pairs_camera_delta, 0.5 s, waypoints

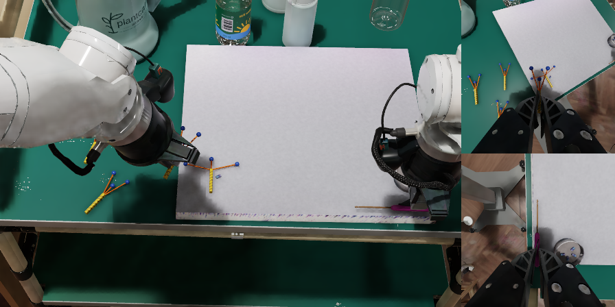R 259 73 959, -1 57 82, 2 -82 57, 8. L -85 12 922, 29 34 89, 86 33 -40, 4. Camera 870, 1 -56 -83

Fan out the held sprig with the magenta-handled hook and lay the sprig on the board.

R: position x=-96 y=-83 z=-2 rotation rx=+19.8 ry=-17.4 rz=+19.3 grip=-8 | L: position x=+69 y=-32 z=-2 rotation rx=+2.2 ry=+23.3 rz=+8.5 grip=-4
